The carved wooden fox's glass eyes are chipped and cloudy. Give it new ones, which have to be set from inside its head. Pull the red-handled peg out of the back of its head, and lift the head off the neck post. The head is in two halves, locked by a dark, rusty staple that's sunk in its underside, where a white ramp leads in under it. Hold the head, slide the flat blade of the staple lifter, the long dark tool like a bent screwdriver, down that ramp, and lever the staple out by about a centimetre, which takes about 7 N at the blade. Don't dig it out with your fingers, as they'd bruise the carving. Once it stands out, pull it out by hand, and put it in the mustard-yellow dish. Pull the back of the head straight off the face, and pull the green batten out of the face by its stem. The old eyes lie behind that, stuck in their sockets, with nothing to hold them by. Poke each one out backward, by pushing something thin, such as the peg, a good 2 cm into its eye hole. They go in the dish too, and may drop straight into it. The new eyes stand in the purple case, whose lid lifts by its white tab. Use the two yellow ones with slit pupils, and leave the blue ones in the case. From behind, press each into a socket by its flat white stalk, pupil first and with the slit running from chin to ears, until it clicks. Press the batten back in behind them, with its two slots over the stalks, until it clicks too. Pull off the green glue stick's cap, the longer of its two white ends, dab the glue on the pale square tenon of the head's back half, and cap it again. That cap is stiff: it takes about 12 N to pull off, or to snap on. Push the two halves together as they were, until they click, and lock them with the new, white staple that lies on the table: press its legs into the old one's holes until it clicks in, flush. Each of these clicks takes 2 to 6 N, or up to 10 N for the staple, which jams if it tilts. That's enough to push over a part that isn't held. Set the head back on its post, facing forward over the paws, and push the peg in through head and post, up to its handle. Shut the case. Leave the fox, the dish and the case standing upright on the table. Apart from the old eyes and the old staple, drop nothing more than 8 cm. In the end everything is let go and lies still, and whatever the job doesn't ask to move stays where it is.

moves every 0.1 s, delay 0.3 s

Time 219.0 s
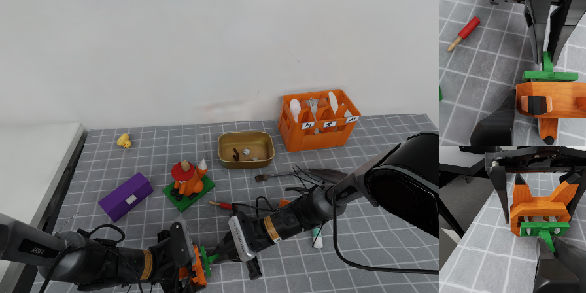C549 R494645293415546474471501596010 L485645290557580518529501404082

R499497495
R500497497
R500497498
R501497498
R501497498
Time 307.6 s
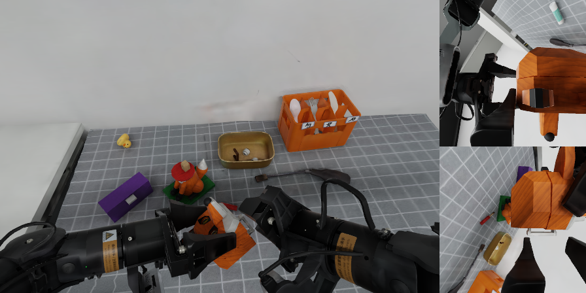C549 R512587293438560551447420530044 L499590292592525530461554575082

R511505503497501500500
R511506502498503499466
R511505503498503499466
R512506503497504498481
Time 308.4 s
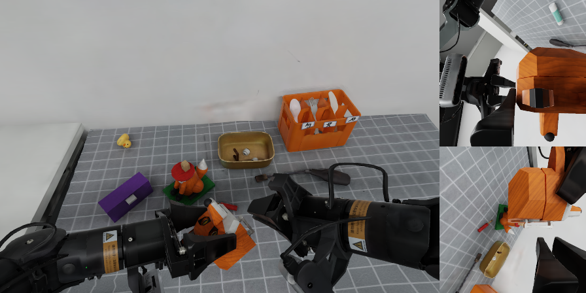C549 R513587295431560541448420529011 L499590292592525530461554575082

R502502500
hold
hold
hold
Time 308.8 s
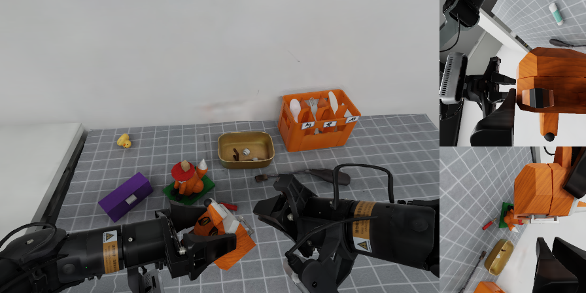C549 R515588295433561541447421531011 L499590292592525530461554575082

hold
R497501499
R494503498500499501500
R492504497
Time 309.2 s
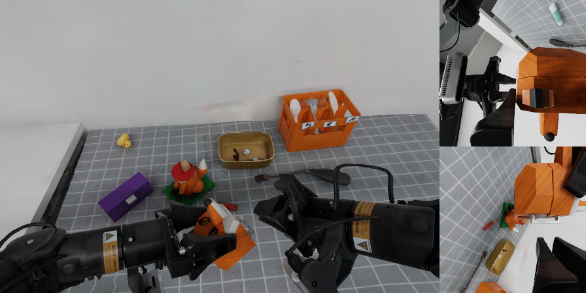C549 R515588295433562541447421532011 L499590292592525530461554575082

R490505496500497502500
R488505494
R487506493
R490504494
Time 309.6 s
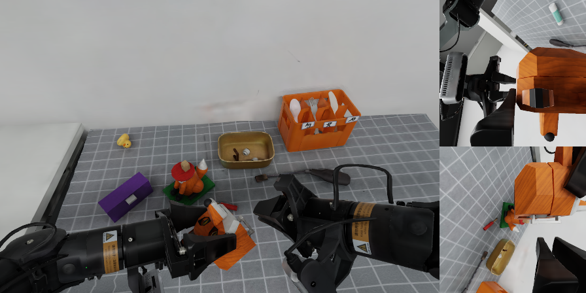C549 R514589295433561542448421532011 L499590292592525530461554575082

R491504495
R490505494
R491505494500499499500
R490505494
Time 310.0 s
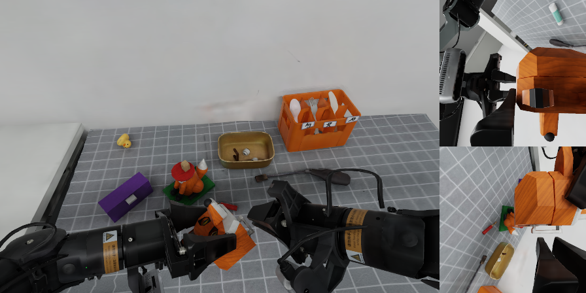C549 R512590293432560541449420532011 L499590292592525530461554575082

R489504492
R488504492 L500498501
R489503493 L500497501
R491502494 L500497501
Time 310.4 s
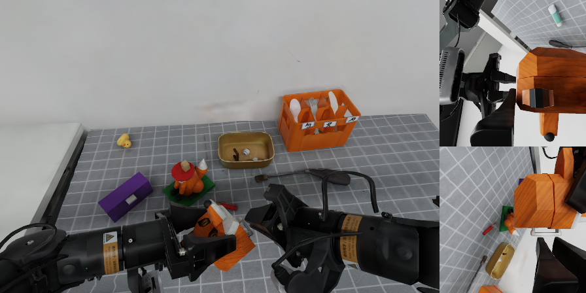C549 R511590293433561542449420532011 L499591291592526530461554575082

R492501495 L500497501
R492501495 L500497501
R492501495 L501497501
R492501495 L501498500
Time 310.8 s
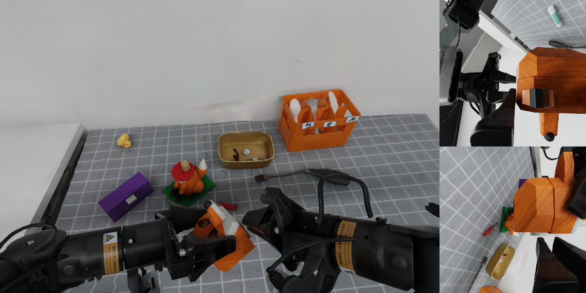C549 R510591292433561543449420532011 L499591291592526530461554575082

R494501496 L501497501
R495499498 L500498501
R496499498
R496499498 L500498500
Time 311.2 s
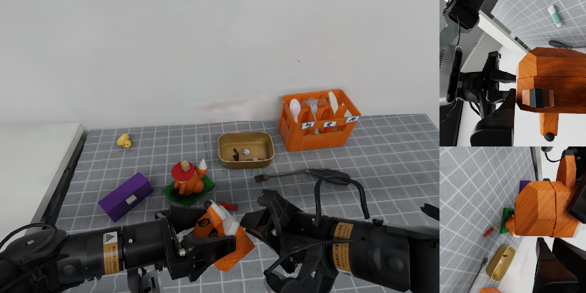C549 R510591291433561542448421532011 L499591291592526529461553575082

R496499497 L501498500
R497499498 L501498500
R497499498 L501498500
R497499497 L501498500
